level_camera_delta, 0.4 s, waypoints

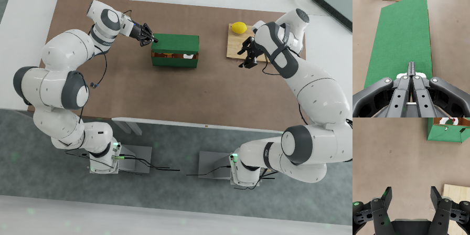R 327 973 561, -40 92 0, -1 0 100, 68. L -100 1002 687, 77 64 -3, -3 0 -100, 0. Camera 1182, 1 97 26, 100 -1 0

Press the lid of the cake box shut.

R500500500500500500499 L502522488500502499501
